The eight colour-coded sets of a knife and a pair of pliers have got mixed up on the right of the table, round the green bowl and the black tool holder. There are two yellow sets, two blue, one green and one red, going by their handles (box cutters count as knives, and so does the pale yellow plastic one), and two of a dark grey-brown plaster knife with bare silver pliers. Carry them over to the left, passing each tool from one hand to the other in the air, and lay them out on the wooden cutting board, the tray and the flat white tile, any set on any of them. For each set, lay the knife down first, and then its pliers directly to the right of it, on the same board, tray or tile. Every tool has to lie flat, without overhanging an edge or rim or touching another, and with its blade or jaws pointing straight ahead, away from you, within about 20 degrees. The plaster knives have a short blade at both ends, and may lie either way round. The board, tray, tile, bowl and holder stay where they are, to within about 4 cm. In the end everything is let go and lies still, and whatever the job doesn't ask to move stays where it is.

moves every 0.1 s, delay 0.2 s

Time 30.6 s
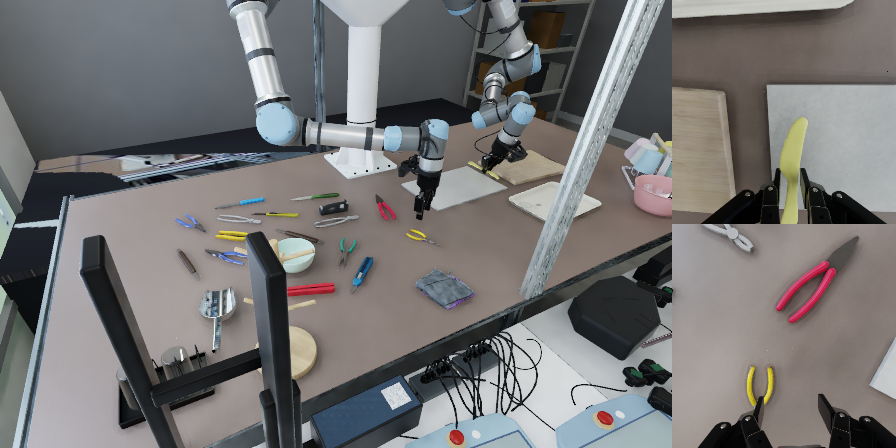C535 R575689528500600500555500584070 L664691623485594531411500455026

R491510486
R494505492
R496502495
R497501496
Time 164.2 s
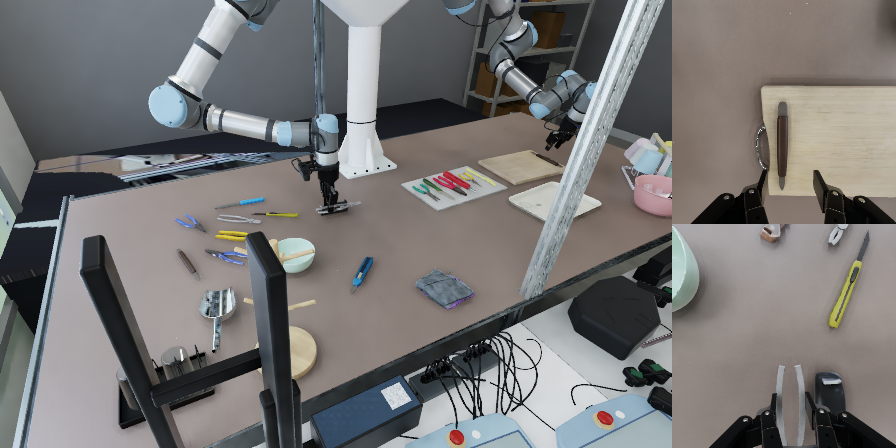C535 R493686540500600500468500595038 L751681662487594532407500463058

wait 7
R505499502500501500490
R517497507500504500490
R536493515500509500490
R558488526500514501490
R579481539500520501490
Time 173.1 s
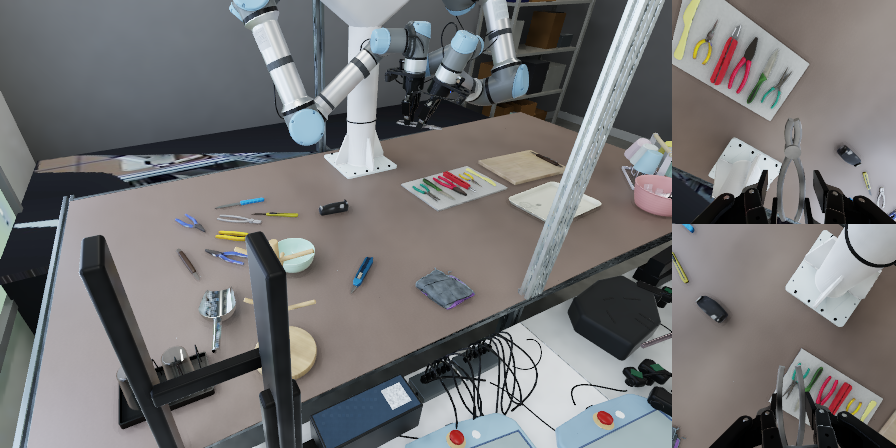C535 R568626595500600500549500587038 L578627589470594517451500413058

hold
L500500500500500500460
L500500500500500500460
L500500499500500500460
hold
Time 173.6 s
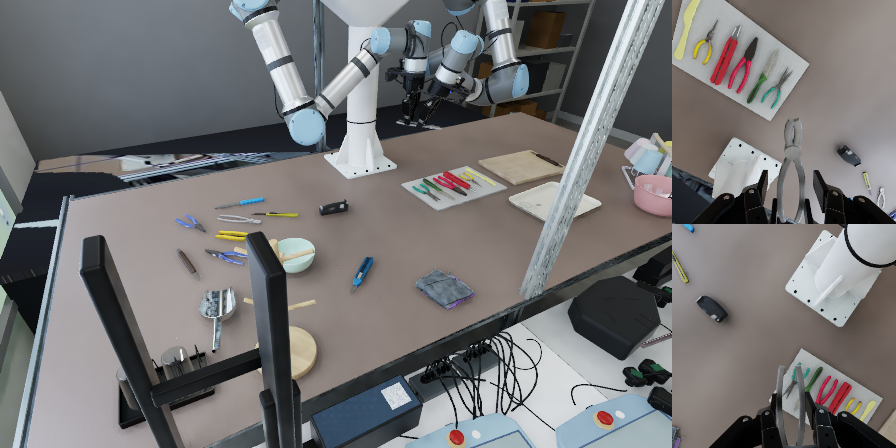C535 R568626595500600500549500587038 L578627589470594517451500413058

L500500499500500500460
L500500500500500500465
L500500500500500500465
R500500499500500500516 L500500500500500500465
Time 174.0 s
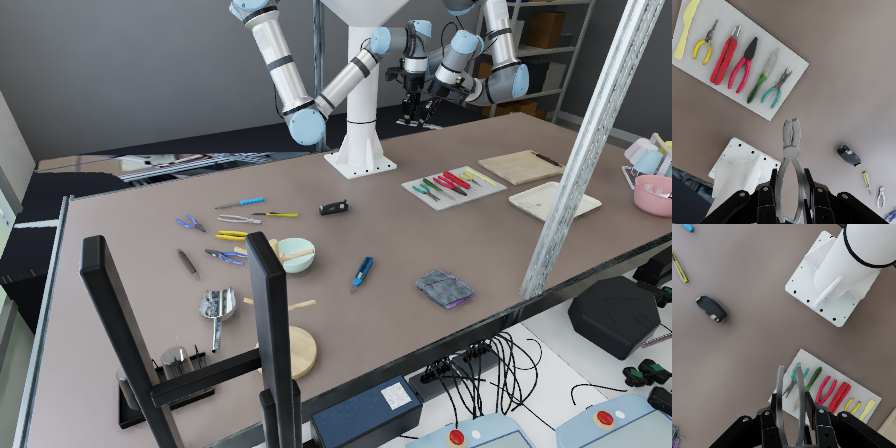C535 R568626595500600501549500587038 L578627589470594517451500413035

R500500499500500500516
R500500500500500500516
R500500500500500500516
R500496500500500500511
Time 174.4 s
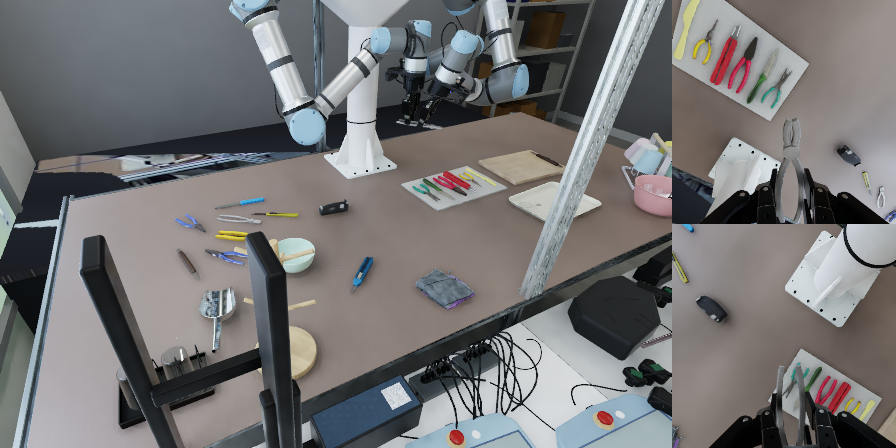C535 R568626595500600500549500587040 L578627589470594517451500413035

R500493501
R500483501
R500474501
R500468501500499500490
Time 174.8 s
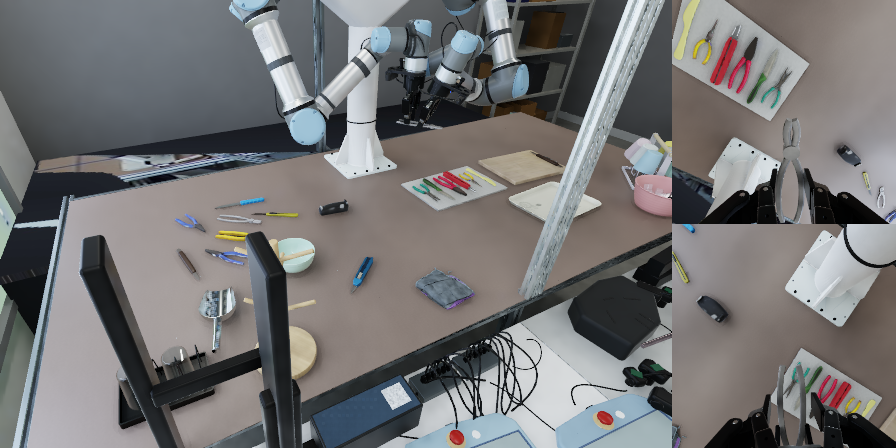C535 R568625594500600500549500587054 L578627589470594517451500413035

R500466501500499500490
R499474501500499500490
R499482501
R499490502
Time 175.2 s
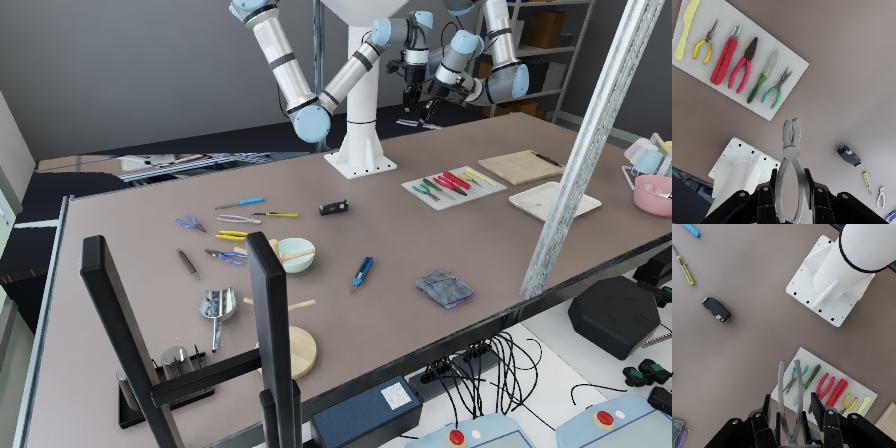C535 R568618594500600500549500587049 L578627589470594517451500413035

R500495502
R500497502
R500498501
hold
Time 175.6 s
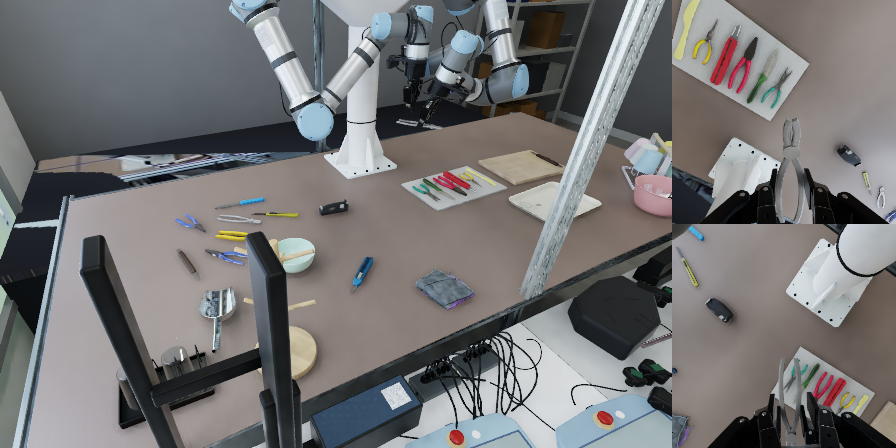C535 R568615594500600499549501587044 L578627589470594517451500413035

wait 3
L503502499
L512508498500501499490
L527518495499503499490
L546530493499506498490
L567541492498508497490
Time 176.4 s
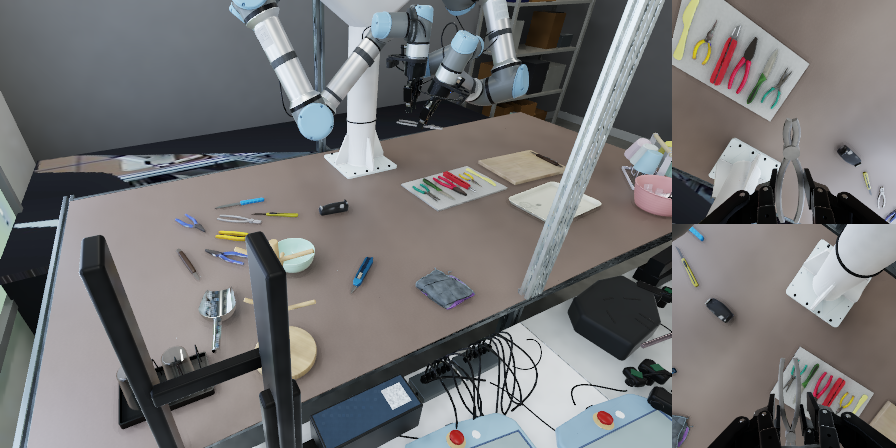C535 R568614594500600500548500588044 L579627589470594517450500413035

L588552493498511496490
L608560496498513496490
L589549498498511496490
L603553503499512496490
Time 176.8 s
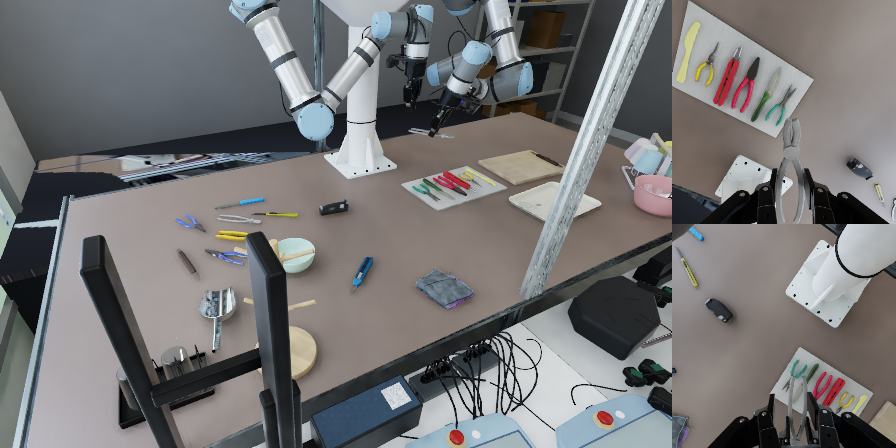C535 R568614595500600500548500588044 L592636587473595518445500417035

L617557510499514496490
L597545510499511497490
L615551518500513497490
L631554529500514498490
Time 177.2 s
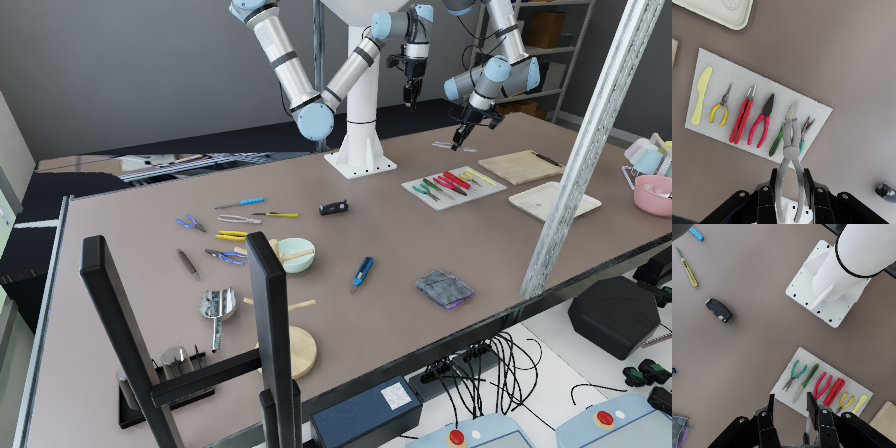C535 R568614595500600500548500588044 L617650588478596519436501423035

L607543526500512498490
L624547537501513499490
L592534530501510499490
L611538543501512499490
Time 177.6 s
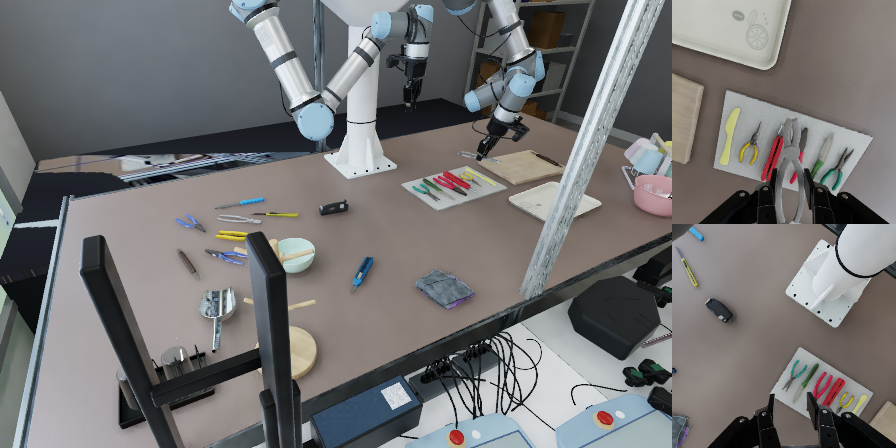C535 R568614595500600500548500588044 L644662592483596521428502430035

L626541558501513500490
L604533550501511500490
L617535565501512501490
L586525551501509500490
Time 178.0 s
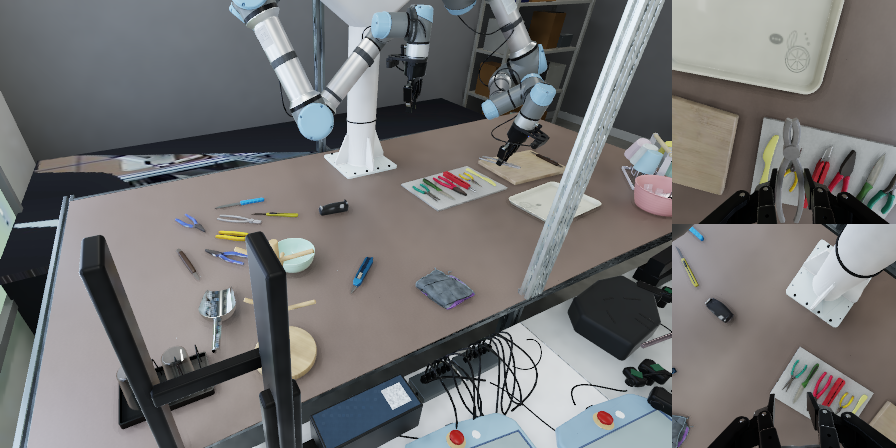C535 R568614595500600500548500588044 L671671602485596524422503438035

L598526566502511501490
L605527580502512502490
L586521567502510501490
L591522579502510502490
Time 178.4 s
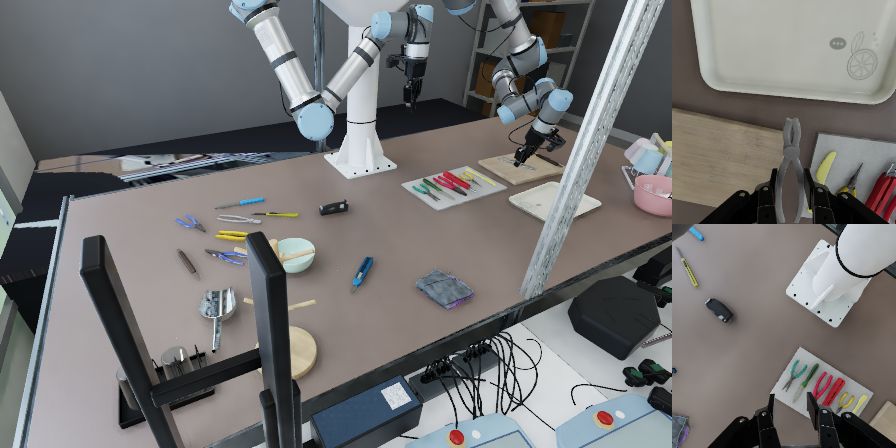C535 R568614595500600500548500588044 L695679615487596526416503445035

L589520586502510503490
L589519594502511503490
L569514575501508503490
L562512574501508503490
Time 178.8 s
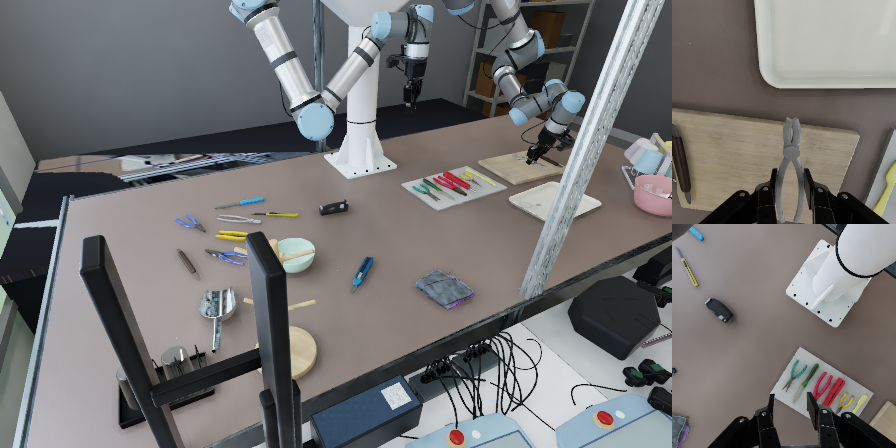C535 R568614595500600500548500588044 L717684634488595529412503453035

L552510567501507503490
L545508561501506502490
L534506549501505502490
L523504533501503501490
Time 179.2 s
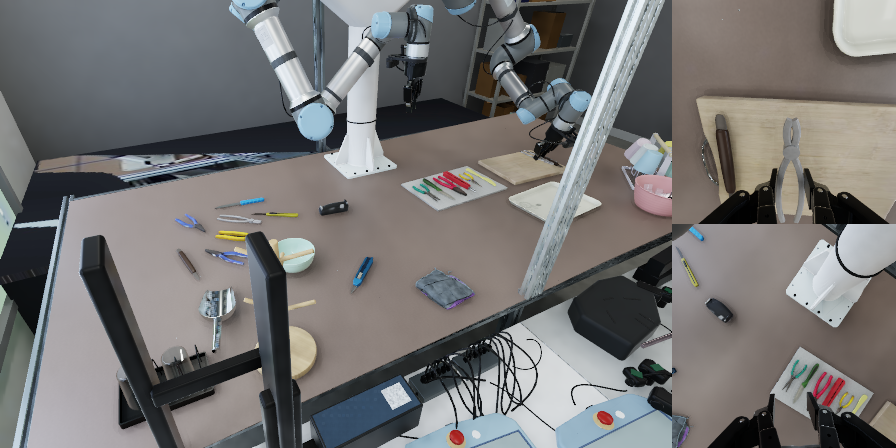C535 R568614595500600500548500588044 L733688652487594531408501460035

L514502520
L508501511
L504500505
L503500503
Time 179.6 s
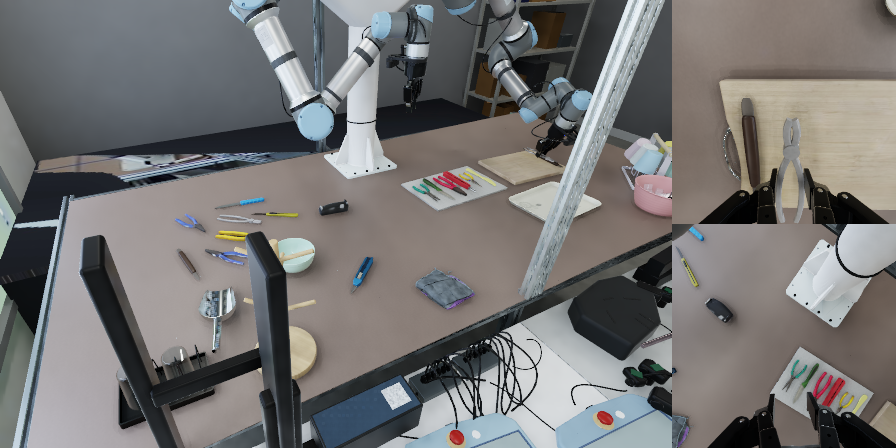C535 R568614595500600500548500588044 L740689661487594532407500463035

L502500501
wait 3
R499502499500501500500
R495508496500504500500
R490516492500508500500
R482526486500512500500
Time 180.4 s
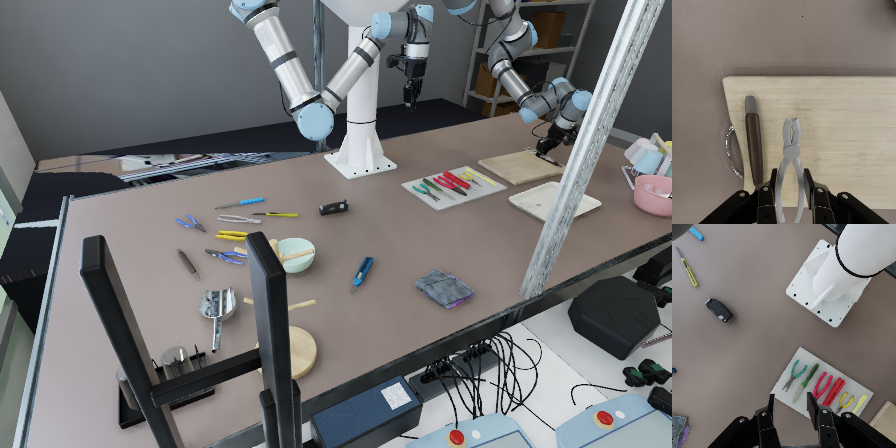C535 R568615594500600500549500587044 L741689662487594532407500463035

R473535479500517499500
R464544472500522499500
R454551466500527499500
R444556462500532500500
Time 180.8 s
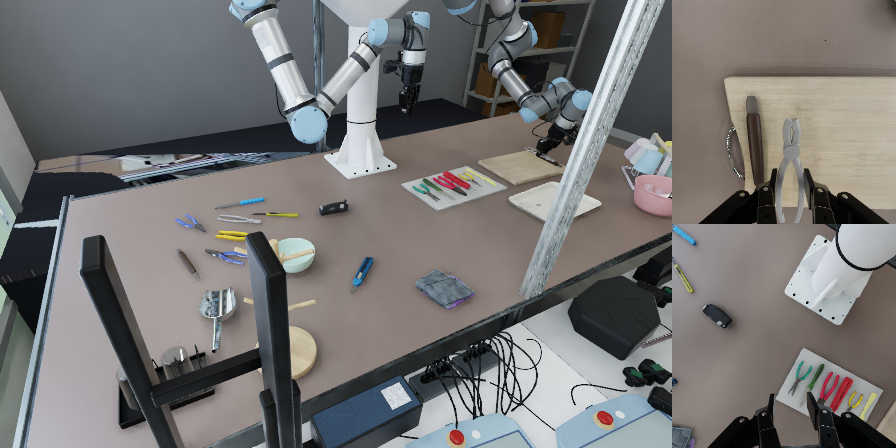C535 R564620592500600500556500583044 L741689662487594532407500463035

R434559459500536500500
R424559457500539500500
R415557456500542500500
R407552457500544499500
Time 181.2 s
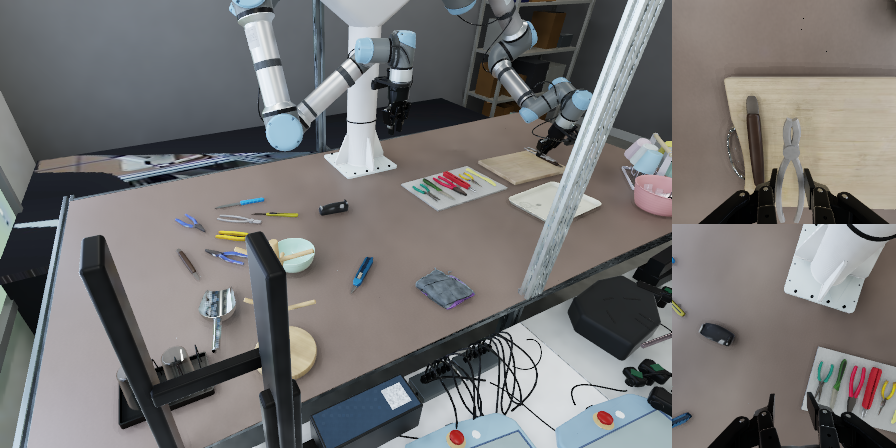C535 R552634584500600500575500566044 L741689662487594532407500463035

R400546458500546499500
R395539461500547499500
R392531465500547499500
R391522469500548500500
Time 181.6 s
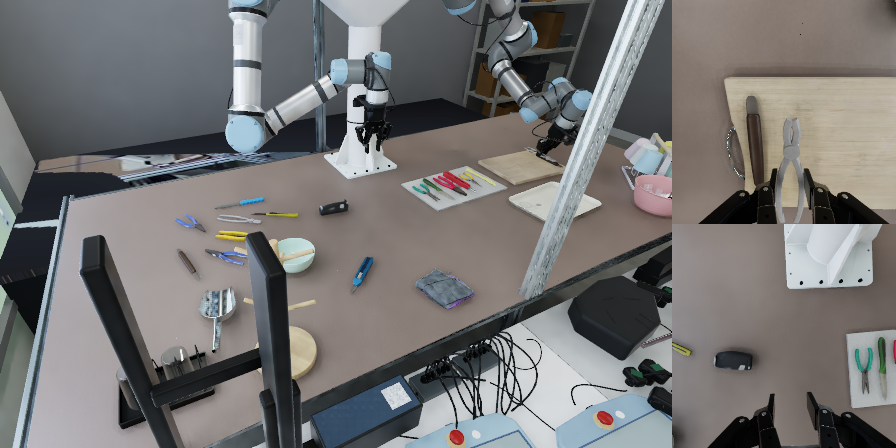C535 R530647573500600500594500535044 L741689662487594532407500463035

R391514474500547500500
R394506479500547500500
R398498484500545500500
R405492489500543500500
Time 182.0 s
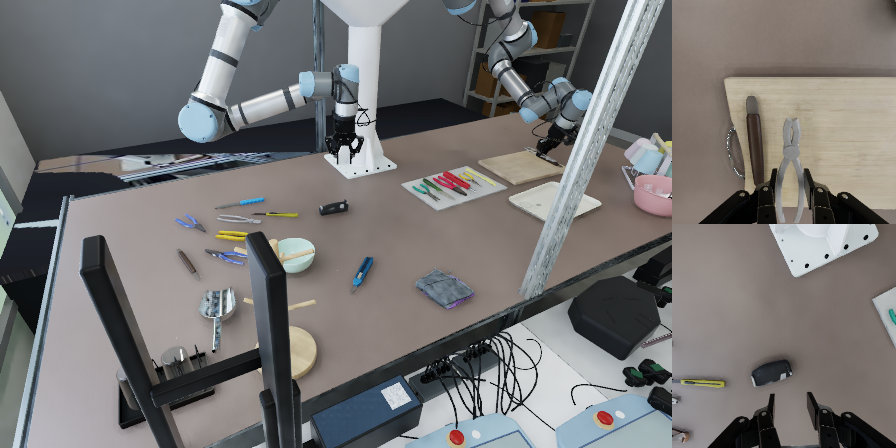C535 R504654566500600500600500497044 L741689662487594532407500463035

R412486493500541500500
R421483496500538500500
R430481499500534500500
R441480501500530500500
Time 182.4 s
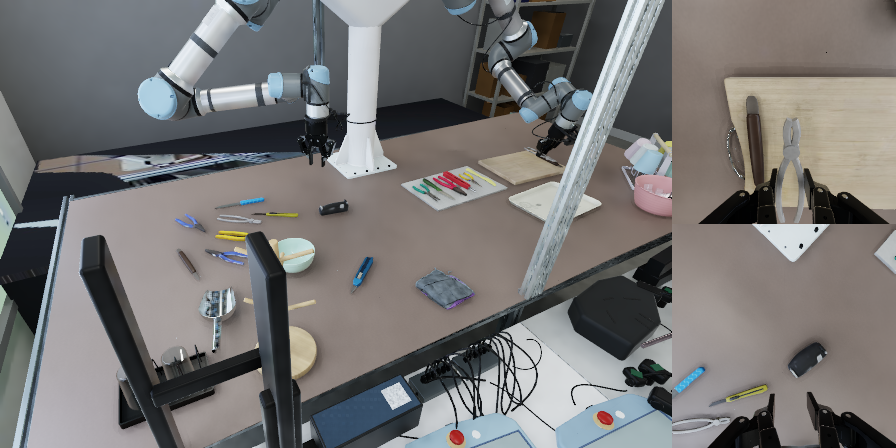C535 R481654563500600500592500461044 L741689662487594532407500463035

R451481502500525500500
R462483502500520500500
R473487502500515499500
R483491501500510499500
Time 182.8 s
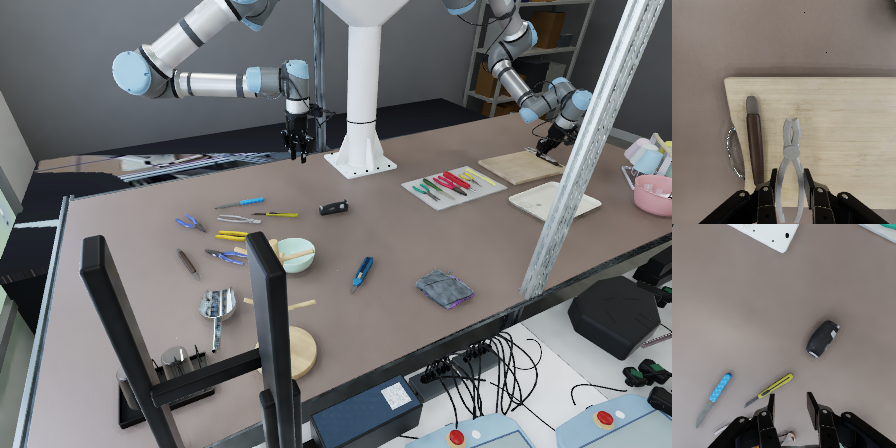C535 R465649563500600500579500439044 L741689662487594532407500463035

R491494501500506499500
R496497501
R498498500
hold
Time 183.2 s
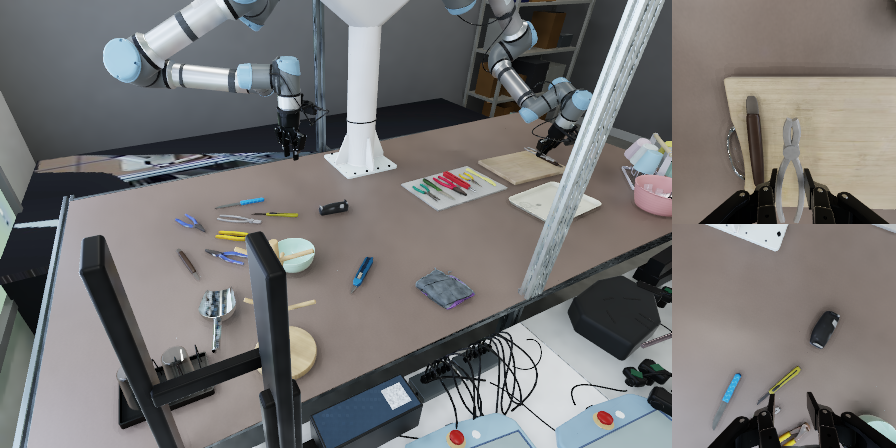C535 R460647564500600500573500431044 L741689662487594532407500463035

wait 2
R500502501
R497511503500502501500
R492524506500505501500
R485541510499508502500
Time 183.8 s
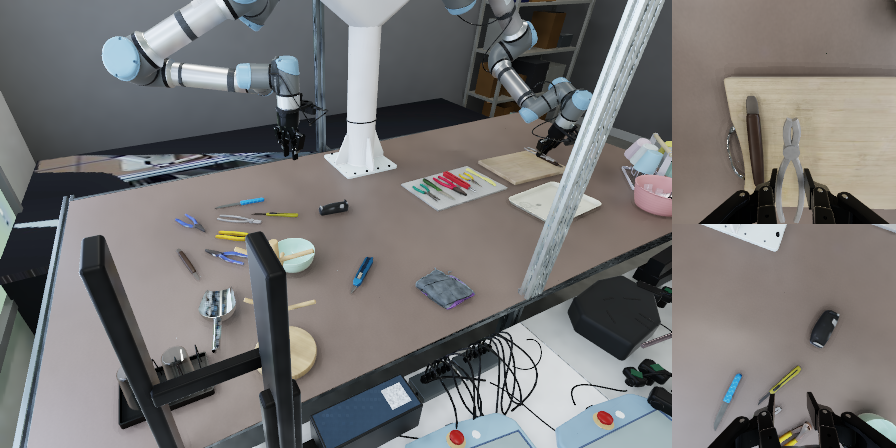C535 R460647564500600500572500430044 L741689662487594532407500463035

R477556514499512502500
R467567519498515502500
R458574523498517502500
R448576526499519501500
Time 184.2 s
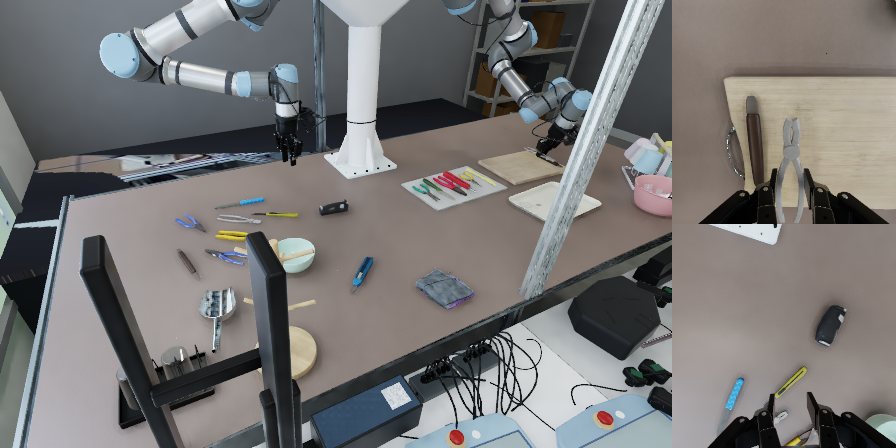C535 R457655566499600500568500426044 L741689662487594532407500463035

R440573527499520500500
R434567526500521499500
R431557523500520499500
R432547519500519499500
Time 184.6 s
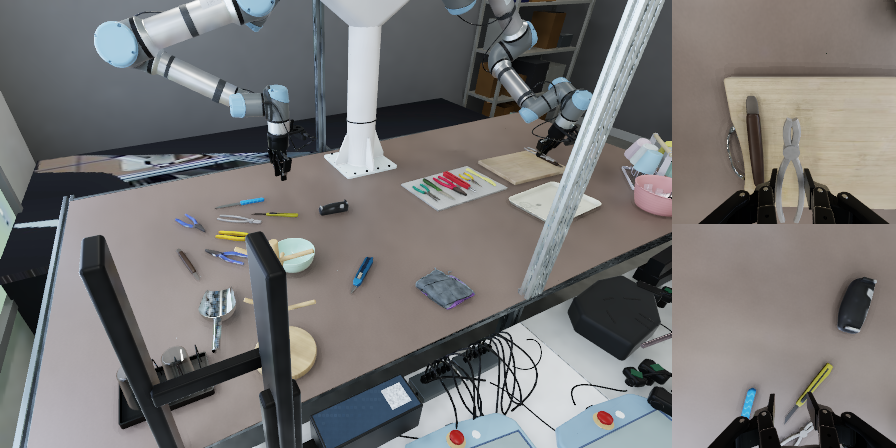C535 R446673572498600499555500417044 L741689662487594532407500463035

R437536514501517498500
R447526509501514498500
R460517506501511499500
R474510503501507499500
